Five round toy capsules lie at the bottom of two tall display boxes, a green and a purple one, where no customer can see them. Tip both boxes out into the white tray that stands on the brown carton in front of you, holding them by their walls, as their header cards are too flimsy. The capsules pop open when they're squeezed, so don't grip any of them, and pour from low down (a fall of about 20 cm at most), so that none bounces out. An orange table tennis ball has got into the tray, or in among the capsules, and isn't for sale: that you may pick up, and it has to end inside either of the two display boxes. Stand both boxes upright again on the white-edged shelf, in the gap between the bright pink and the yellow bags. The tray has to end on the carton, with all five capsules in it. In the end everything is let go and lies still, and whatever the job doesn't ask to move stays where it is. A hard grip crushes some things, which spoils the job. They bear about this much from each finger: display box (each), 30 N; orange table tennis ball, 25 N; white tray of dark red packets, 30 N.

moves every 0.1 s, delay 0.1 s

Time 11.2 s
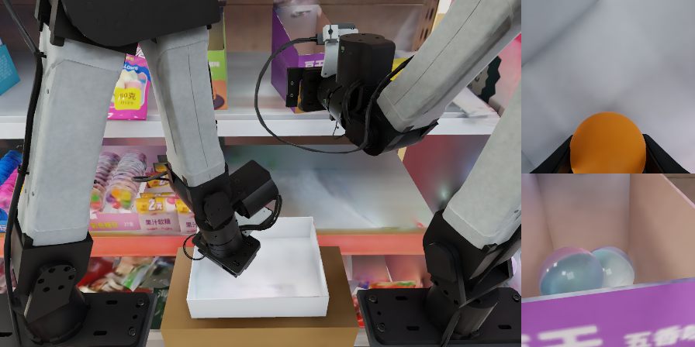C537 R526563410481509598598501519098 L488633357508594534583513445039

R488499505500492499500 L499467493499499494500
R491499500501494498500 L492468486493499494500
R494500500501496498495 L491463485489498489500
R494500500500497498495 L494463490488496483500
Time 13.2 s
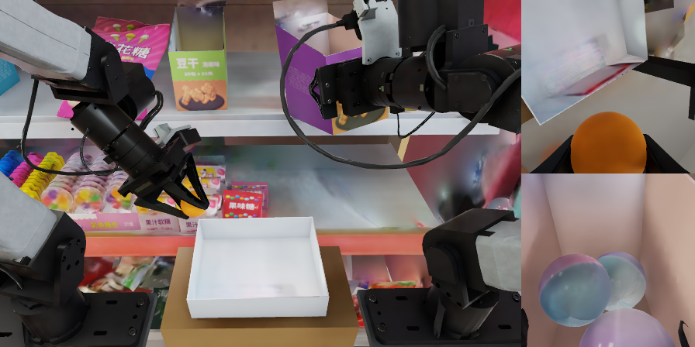C537 R531553375468535588592491537094 L477590345562578492576437483039

R513487470499496493500 L503472497498501484500
R513490467498494492500 L502473496497500484500
R510490468497491491500 L503476499499500486500
R509494469495488488500 L504478499500500487500
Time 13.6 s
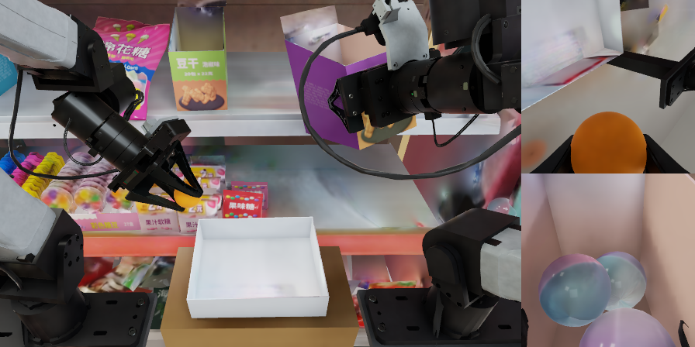C537 R537553365468545583590486542094 L476584343571569488569428491039

R507500475494486487500 L505483501502501490500
R504503481494484486500 L505488502503502493500
R499506487493481486500 L505491502503502495500
R496511490492478486500 L504492501502501496500
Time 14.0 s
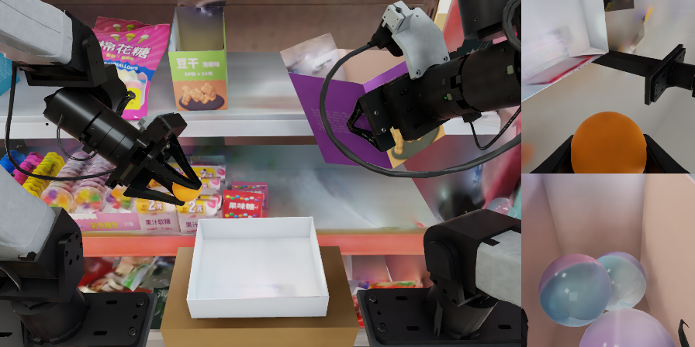C537 R541556356468560573582480553094 L477581343575565488564424492039

R496515492492476487500 L503492500502501496500
R495516491492474488500 L503492500502501496500
R494518491493472490500 L503494501502501497500
R495521490493471492500 L502496501502500498500
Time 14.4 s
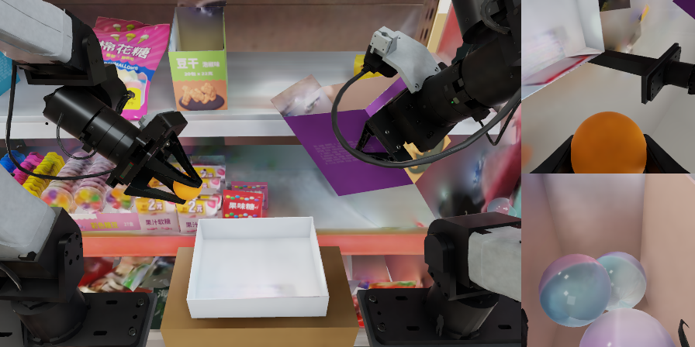C537 R542564354466575557568479570094 L477580343577563488563422491039

R497527490493471493500 L501497500
R498534490493470494500
R496527491495477496500
R499534489493479494500
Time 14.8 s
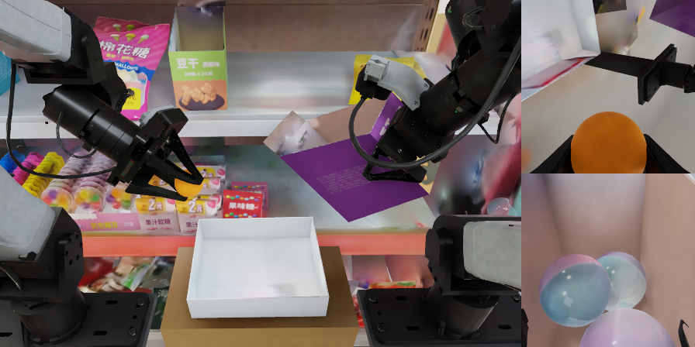C537 R544572353461583540549482585094 L477579343578562489561422490039

R503539490491480492500
R503534491491485493500
R508531493491486490500
R513529495491486486500
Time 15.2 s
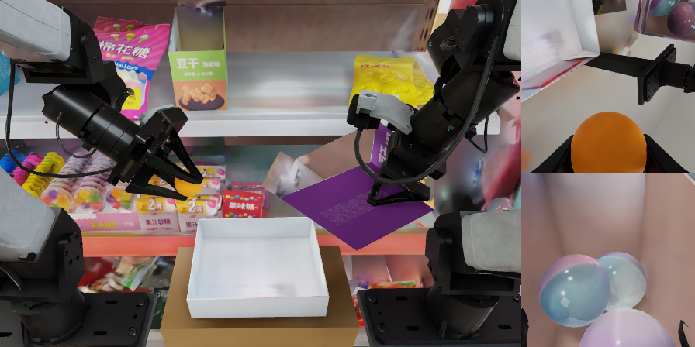C537 R544581351462589524533489594094 L477579343578562489561422489039

R517528495490485482500
R519526493489485479500
R518517494491486478500
R516509496493487477500
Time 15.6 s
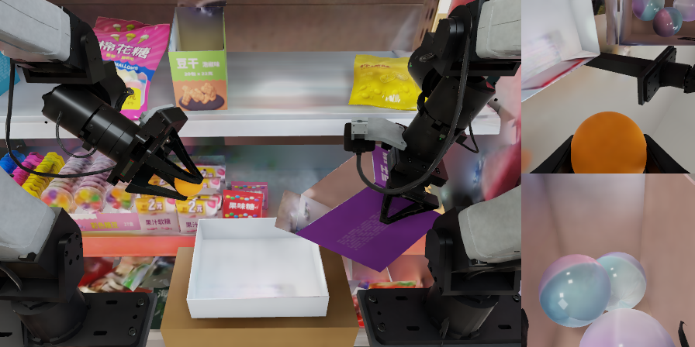C537 R549590350475597507519498598094 L477579343578562489561422489039

R509502499495491476500
R502498500496495475500
R497495500498500474500
R495494502499504473500
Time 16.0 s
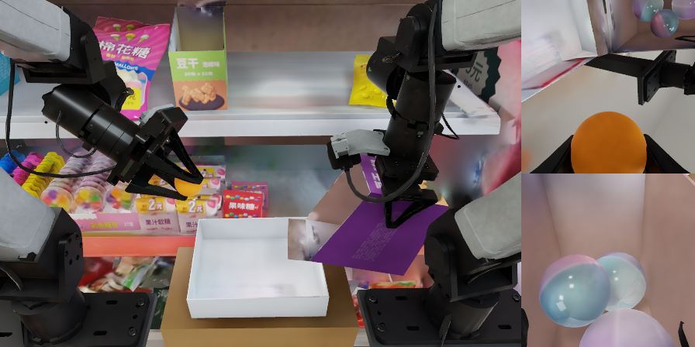C537 R549591349496600499504501600094 L477579343578562489561422489039

R494492503501506473500
R494491505502506474500
R494489505504506477500
R493489506504506479500
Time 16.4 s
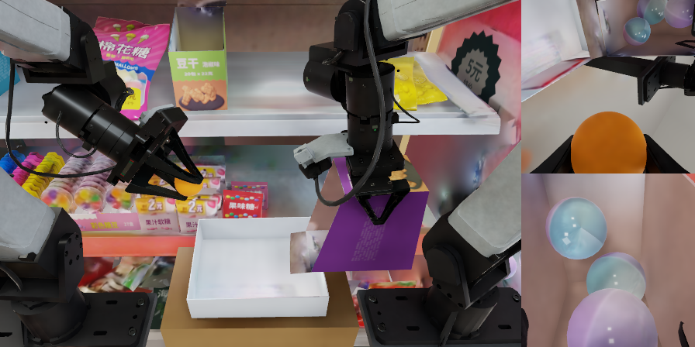C537 R544589349521598495503505600094 L477579343578562489561422489039

R493488505504505480500
R492488505504504481500
R492488505504503482500
R492489505504502483500
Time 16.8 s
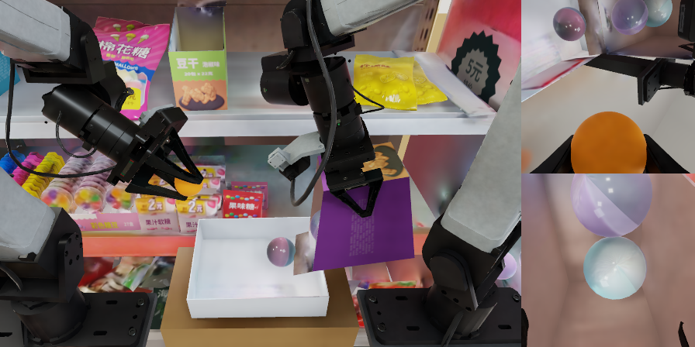C537 R539586349539592493506504600094 L477579343578562489561422489039

R495492504504501486500
R497493504504501488500
R498493503504500489500
R498493502503500489500
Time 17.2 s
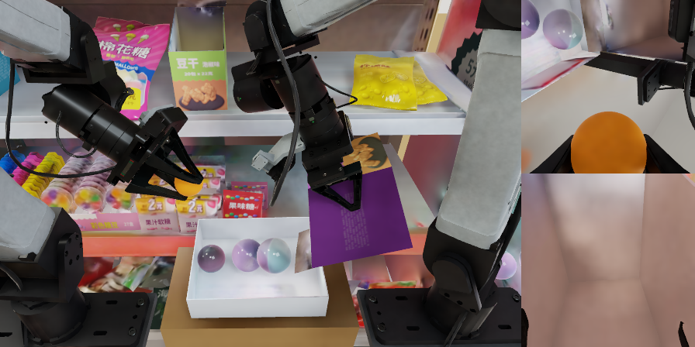C537 R536584350549587493508503600094 L477579343578562489561422490039

R498493501502499490500
R499494502502499491500
R499494502502499491500
R501495501502498492500
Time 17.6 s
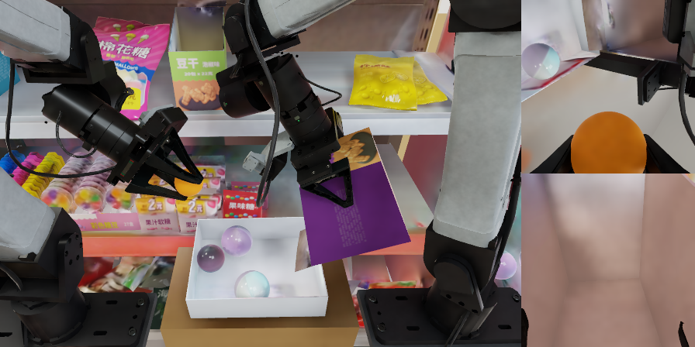C537 R534582351555583493509502600094 L477579343578562489561422490039

R503497501502498494500
R504497501502498495500
R505497501502498495500
R505497500502498496500
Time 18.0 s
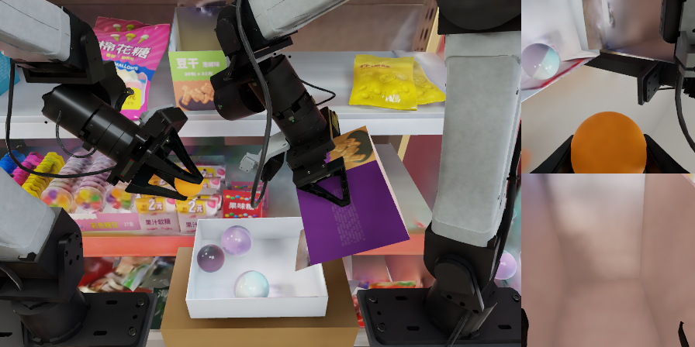C537 R533582351557582493510501600094 L477579343578562489561422490039

R505497500502498496500
R504498500501498496500
R503498500501499497500
R502499500
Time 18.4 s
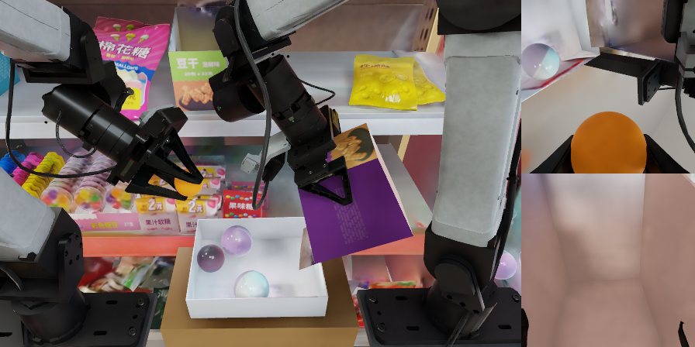C537 R534581351559580495508500600094 L477579343578562489561422490039

hold
hold
hold
hold
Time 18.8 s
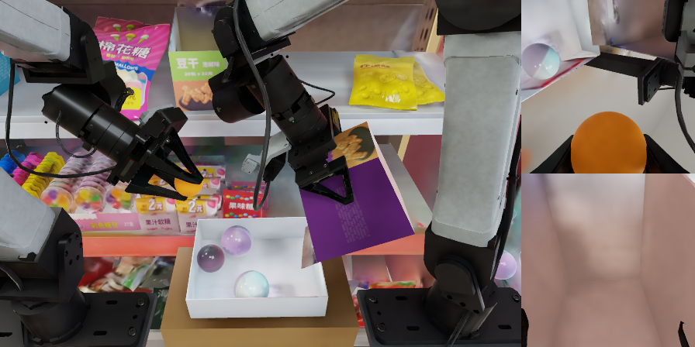C537 R534581351560580496508499600094 L477579343577562489561422490039

R498501498499500502500 L502502499
R496502497500499505500 L503504498499501499500
R491503493501499511500 L505505497
R487503490501499516500 L506505497
R484502486501499521500 L508506496
R481501484500498524500 L509506496498501499500
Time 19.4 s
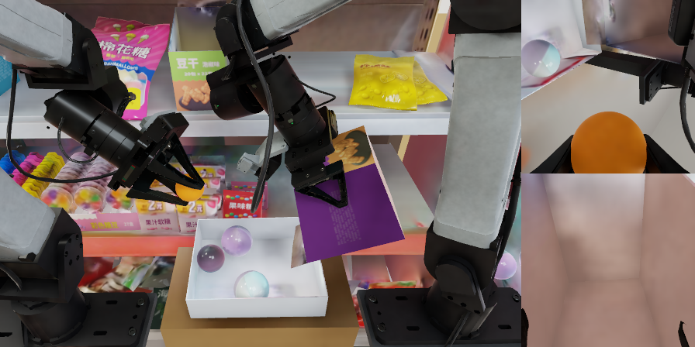C537 R531582351553585499508496600094 L478581342577562488562422491039

R480502482500498525500 L511507494497501498500
R479502481499497525500 L513508494497501498500
R479502481498497525500 L514509492496501498500
R479502481498497525500 L514508492496501497500
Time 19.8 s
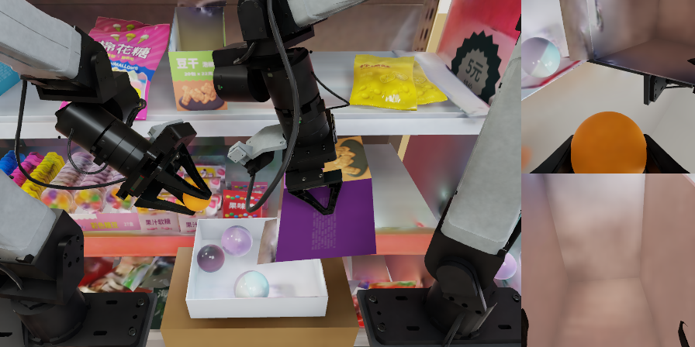C537 R525583347531595504507493600094 L481585341577563486562422490039

R479502481498496525500 L514506492496501497500
R478501481499496526500 L514504493496500497500
R478500482499496525500 L514504494496500497500
R480500482498496523500 L514503494496500497500
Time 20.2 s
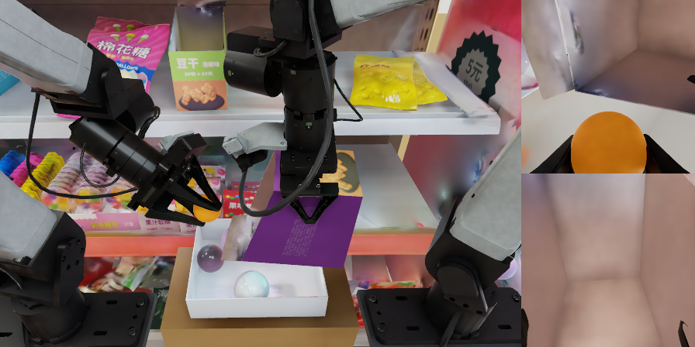C537 R519584344506600507507492599094 L484588339577562485562422491039

R484500484497496518500 L512502494496500497500
R488500486497496514500 L510501494496500497500
R491500490497497510500 L520504495497500497500
R493500492498497507500 L529506496498501497500
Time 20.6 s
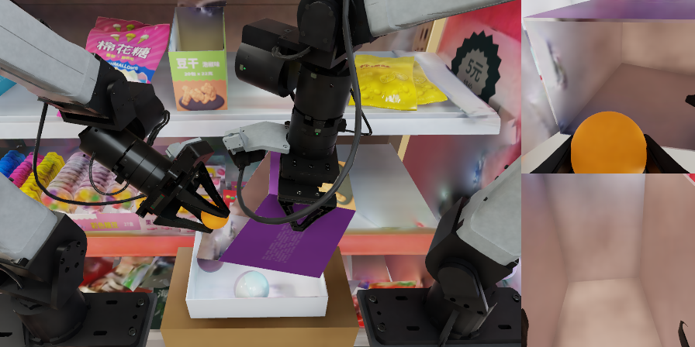C537 R515584341491599507507493600094 L487590338577562484561421491039

R494499494498498506500 L524504494495500499500
R495499495499498505500 L519505493492498501500
R495499496499498505500 L518507495493497501500
R495499496499498505500 L517509496494498502500
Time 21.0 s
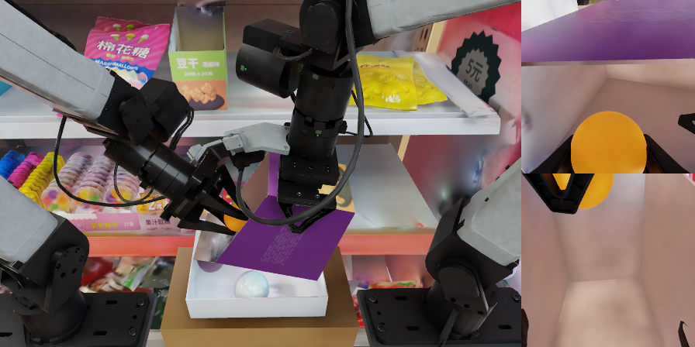C537 R515584340489599507506494600094 L496591338579559484558419488039

R497499496499498504500 L514510495494498503500
R498500497499498502500 L512509497495498503500
L509508497496498502500
L508507498497499502500
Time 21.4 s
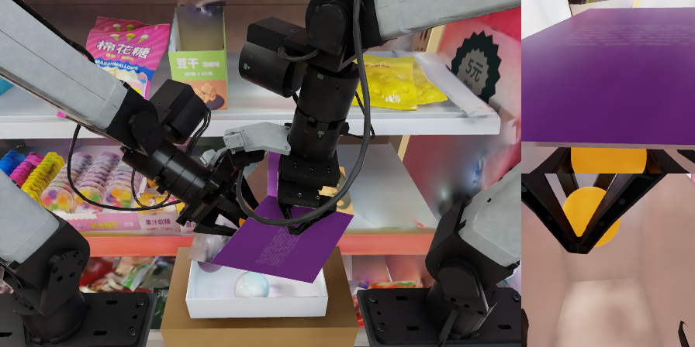C537 R514584339485599506505495600094 L500592337579559483558419491039

L508507497497499502500
L508507498
L508507498
L505506498
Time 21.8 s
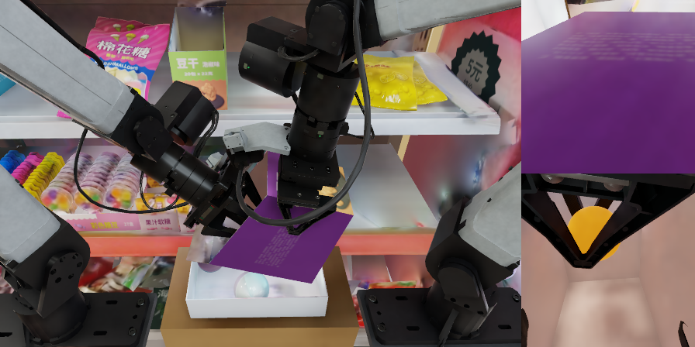C537 R514584339485599505505495600094 L503593337579559483559419492039

L503505498
L502504499
L502504499
L502504499
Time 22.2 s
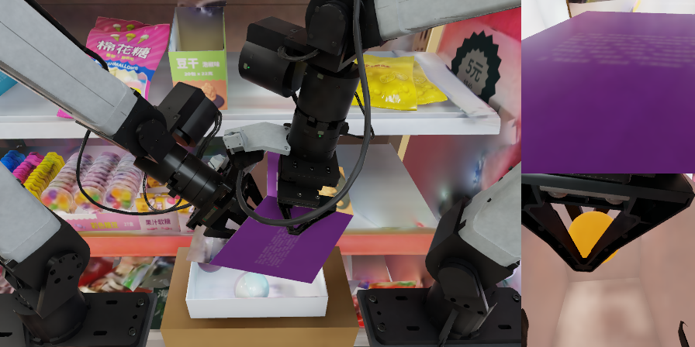C537 R514584339485599505504495600094 L503594337579559483559420494039

L502504499
L501503499
hold
hold
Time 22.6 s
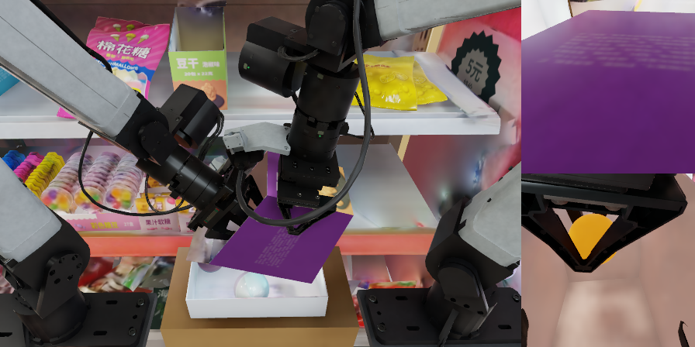C537 R514584339485599505504495600094 L504595337578560483560420494039

hold
L500500500500500500519
L500500500500500500519
L500500500500500500510
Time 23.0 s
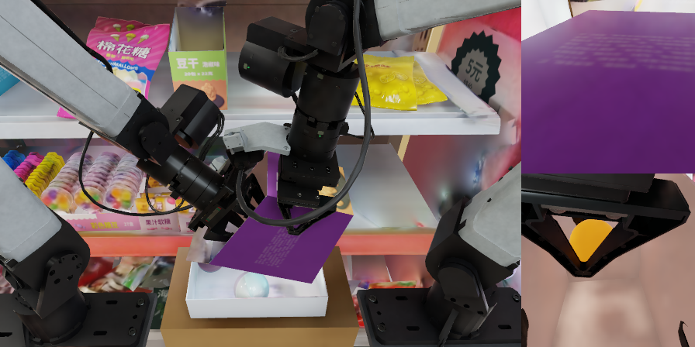C537 R514584339485599505504495600094 L504595337578560483560420494052

hold
hold
hold
L492498500
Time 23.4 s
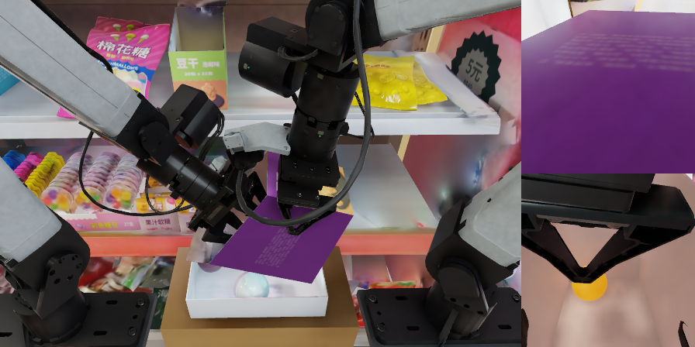C537 R514584339485599505504495600094 L504595337578560483560420494057

L485495500
L473489502
L467481506505502497500
L473478508509504494500
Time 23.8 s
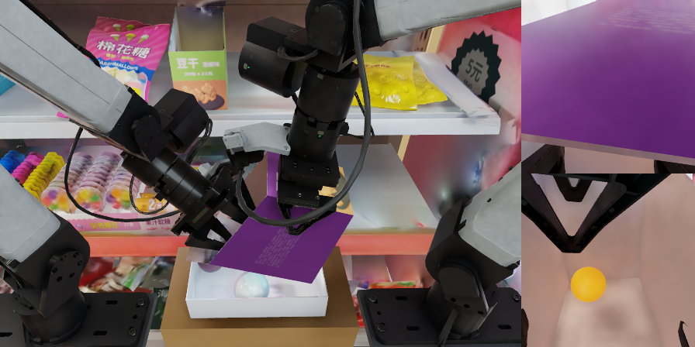C537 R513584339485599505504495600094 L496596334575563480565424502057

L476472515516504494500
L473469518519502495500
L480472519520502495500
L482472521524501498500
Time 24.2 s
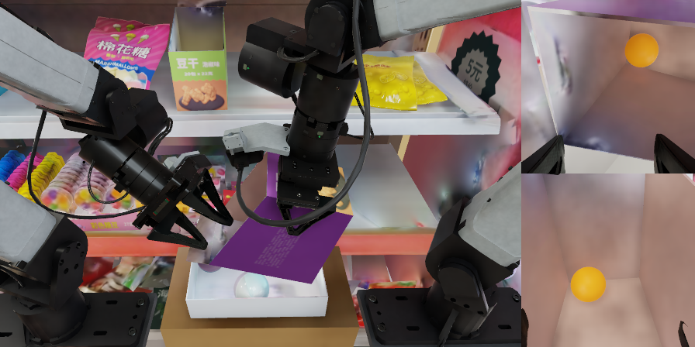C537 R513584339485599505504495600094 L485591334575564483566424502057

L480471520525498503500
R500496502501503502500 L477468521527495506500
R500493502503504503500 L477468522528493508500
R499486505506509507500 L478470520526492509500
